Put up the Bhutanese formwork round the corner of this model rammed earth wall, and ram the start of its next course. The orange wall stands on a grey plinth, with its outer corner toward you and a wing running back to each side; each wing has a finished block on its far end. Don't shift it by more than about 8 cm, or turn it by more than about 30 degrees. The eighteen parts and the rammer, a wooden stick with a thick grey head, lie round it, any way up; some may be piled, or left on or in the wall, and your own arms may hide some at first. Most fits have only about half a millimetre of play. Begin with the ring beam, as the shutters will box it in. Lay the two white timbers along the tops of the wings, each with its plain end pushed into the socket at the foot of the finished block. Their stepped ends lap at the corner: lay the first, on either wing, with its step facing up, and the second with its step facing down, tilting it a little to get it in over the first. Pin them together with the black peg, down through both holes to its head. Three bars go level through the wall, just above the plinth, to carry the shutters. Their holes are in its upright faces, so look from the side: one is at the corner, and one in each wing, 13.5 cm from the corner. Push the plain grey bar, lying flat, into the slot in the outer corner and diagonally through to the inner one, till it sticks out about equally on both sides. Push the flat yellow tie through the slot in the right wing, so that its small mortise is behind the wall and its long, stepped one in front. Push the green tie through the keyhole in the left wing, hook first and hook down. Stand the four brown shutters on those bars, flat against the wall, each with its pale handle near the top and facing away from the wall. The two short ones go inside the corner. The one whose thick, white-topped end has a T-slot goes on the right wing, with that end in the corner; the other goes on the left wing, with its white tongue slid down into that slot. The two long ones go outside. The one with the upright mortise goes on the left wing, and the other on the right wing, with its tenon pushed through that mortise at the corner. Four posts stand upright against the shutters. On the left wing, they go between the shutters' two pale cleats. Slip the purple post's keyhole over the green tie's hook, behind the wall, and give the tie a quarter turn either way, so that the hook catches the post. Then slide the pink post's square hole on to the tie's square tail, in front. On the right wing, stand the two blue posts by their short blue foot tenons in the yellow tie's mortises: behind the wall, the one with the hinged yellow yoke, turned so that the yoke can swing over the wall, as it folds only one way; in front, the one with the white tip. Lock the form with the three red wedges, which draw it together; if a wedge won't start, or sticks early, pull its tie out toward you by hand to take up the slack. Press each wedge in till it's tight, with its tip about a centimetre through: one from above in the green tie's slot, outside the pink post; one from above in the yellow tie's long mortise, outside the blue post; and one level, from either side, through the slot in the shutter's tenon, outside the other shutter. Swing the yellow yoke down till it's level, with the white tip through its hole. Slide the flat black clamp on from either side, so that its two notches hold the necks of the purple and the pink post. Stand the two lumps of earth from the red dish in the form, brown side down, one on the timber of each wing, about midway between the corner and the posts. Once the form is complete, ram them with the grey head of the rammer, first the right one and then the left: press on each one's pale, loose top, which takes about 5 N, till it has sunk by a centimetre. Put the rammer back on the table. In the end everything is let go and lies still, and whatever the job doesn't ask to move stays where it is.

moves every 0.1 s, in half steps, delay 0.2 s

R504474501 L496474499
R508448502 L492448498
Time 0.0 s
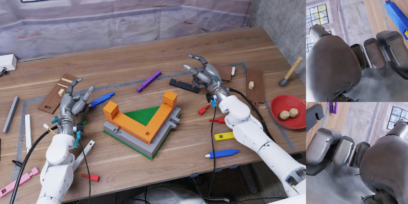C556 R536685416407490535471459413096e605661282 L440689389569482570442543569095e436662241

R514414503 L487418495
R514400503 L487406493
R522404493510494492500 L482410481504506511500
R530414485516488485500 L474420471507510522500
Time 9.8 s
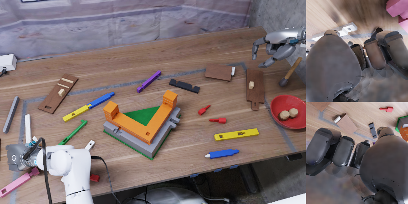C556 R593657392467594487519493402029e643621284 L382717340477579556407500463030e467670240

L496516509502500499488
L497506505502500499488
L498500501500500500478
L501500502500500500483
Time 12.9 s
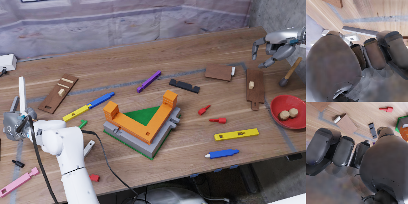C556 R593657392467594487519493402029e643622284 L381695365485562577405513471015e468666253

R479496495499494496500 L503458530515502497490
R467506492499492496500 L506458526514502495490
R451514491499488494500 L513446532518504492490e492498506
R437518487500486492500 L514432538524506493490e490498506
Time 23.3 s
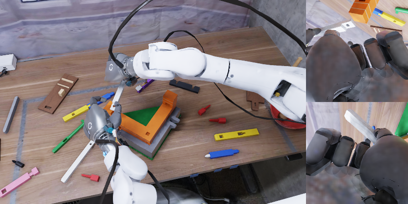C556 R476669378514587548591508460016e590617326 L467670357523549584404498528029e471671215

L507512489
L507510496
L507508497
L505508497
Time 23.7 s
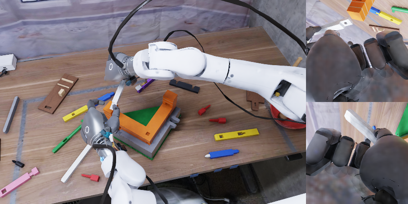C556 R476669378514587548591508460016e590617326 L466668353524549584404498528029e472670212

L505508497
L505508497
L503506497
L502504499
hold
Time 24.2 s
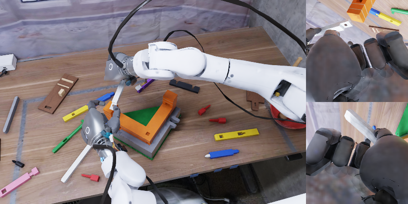C556 R476669378513587548591508460016e590617326 L467669353524550583404499529029e472670212

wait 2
R512504482493500504490 L501486496500498508500
R524506467484500508490 L502472492501498515500
R539522458479502510490 L504470493504498519494
R544532453479502510490 L504480493505498524494e503498495
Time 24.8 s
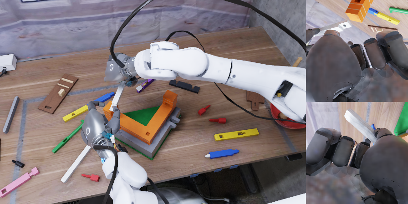C556 R477669376511589545591509460016e593617326 L466668352522551583404496527029e472670212

R537534457484502507490 L504492493501500521500e511498488
R536538461485504505490 L509506490500500518500
R539540456482506506490 L505508487501500521500
R545546455482508506490 L505510487501500523500
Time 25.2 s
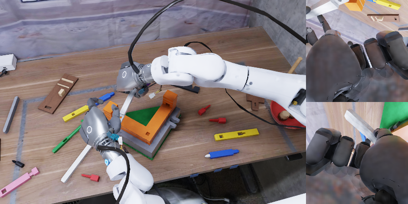C556 R484674367507594533590509457016e602621322 L466663350512551585405480526027e471670211

R544550459485508505490 L503510486502502525500
R546552461485508503490 L503512486502504525500e492494471
R546552463485508503490 L501516486500504525500e494494472
R547554476487508501490 L500526482500504527500
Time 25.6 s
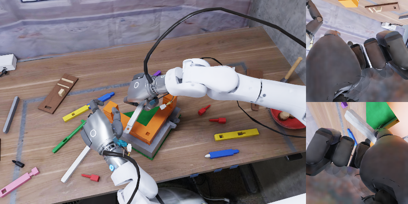C556 R493682359504597522587507452016e611624316 L467663348505550586410465525027e469670208

R549558485488508499490 L498528481503506531500
R537544492492506500490 L497524487501504523500
R528536504496504499490 L497530485501506523500
R527536517496504499490 L500532484505510530500
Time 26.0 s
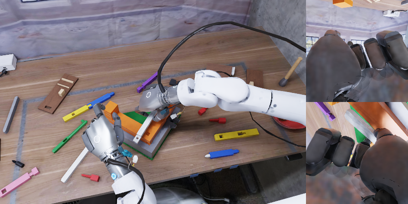C556 R501692355504599514585504447016e618626311 L468667345498549587419448527027e465668203

R523528514 L497550479502514533500
R515516506 L497556479502516533500
R504506499 L495538485501510521500
R504504499 L494536488498508516500
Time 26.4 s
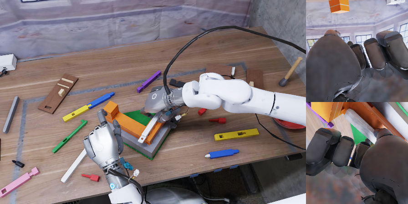C556 R505696357504599512583503445016e620627310 L468673342496544590433433530027e458666199

R504506499 L498532491501508515500
R504504501 L496536491501508515500
L496526493500506510500
L495520497499504506500
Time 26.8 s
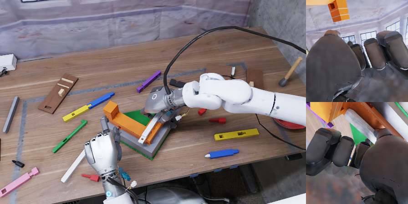C556 R505697357504599512583503445016e620627310 L468679340497543590443425534027e453665197

L497518497501502504500
L497518497501502504500
L496518499
L496514501499502504500
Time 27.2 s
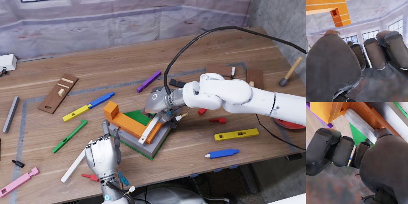C556 R505697357505599512583503445016e620627310 L468683339498543590447423535027e451664197

L496514501501502506500
L496508501e509502496
L496502501e512502494
L496502499
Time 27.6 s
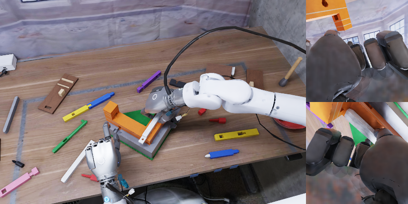C556 R505697357505599512583503445016e620627310 L468686339498542591449422536027e451664197

L498504500
hold
hold
hold
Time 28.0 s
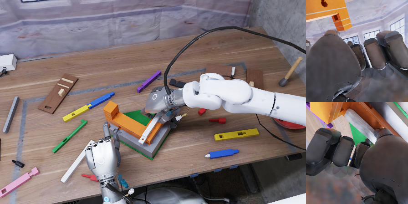C556 R505697357505599511583502445016e620627310 L468686339498542591449421536027e452664197

hold
R502498499502500499490
R505498495504502499490
R501496494
R497498493
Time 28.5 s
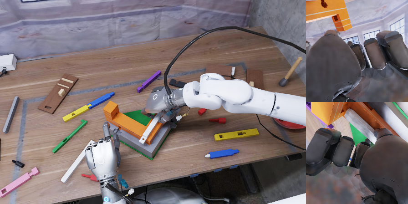C556 R506697357505599512583502444016e620627309 L468686339498542591449421536027e452664197

R497498497
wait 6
R504502509
R510504517
R515504524
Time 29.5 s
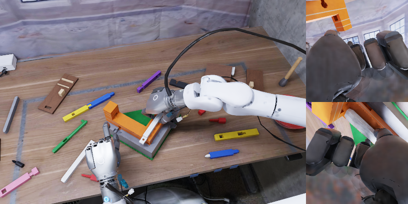C556 R506697356505599513583503444016e621627309 L468686339498543590450421536027e452664197

R515502524
R513500522
R509500514
R508500516
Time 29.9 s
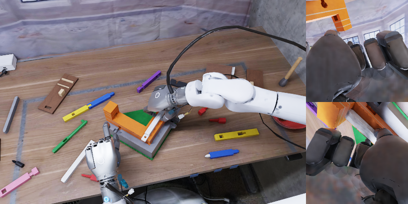C556 R508697359505599513583503445016e621626309 L468686339498542591450421536027e452664197

R512500519
R513500524
R514500526
R515500524
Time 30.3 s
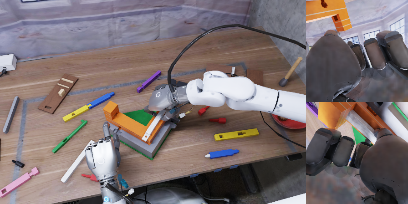C556 R508697360505599512584503446016e621626309 L468686339498542591450421536027e452664197

R513500524503506497490
R511500521
R504502507
R503502505
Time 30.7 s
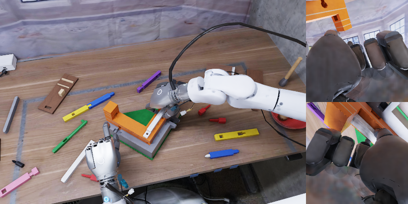C556 R509697362506599513583503444016e621625310 L468686339498542591450421536027e452664197

hold
hold
R500500500500500500514
hold
R500500500500500500507
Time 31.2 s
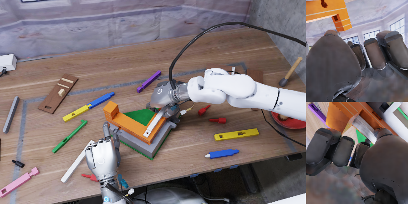C556 R510697363506599513583503444016e621625310 L468686339498542591450421536027e452664197

hold
hold
hold
hold
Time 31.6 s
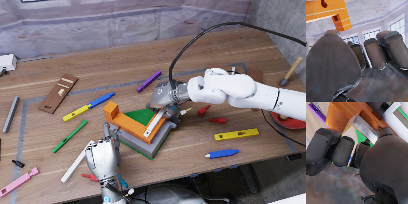C556 R510697363506599513583503444023e621625310 L468686339498542591450421536027e452664197

R502498500500500500515
R503496503500500500515
R502484500500500500507
R500474498
R497460497
